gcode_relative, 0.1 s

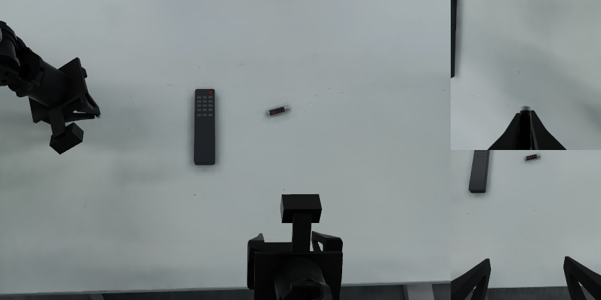R 558 -131 155, 36 57 -74, 84 -55 -1, 69. L 433 243 79, 37 -14 -92, -89 21 -40, 10. Camera 404 -213 805, 22 34 -91, 83 -55 0

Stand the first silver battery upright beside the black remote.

T1 G91 G1 X0.0 Y0.0 Z0.0 A0.0 B0.0 C0.0 S69.9
T2 G91 G1 X4.4 Y-3.5 Z-1.4 A3.1 B-0.4 C-2.6 S3.4
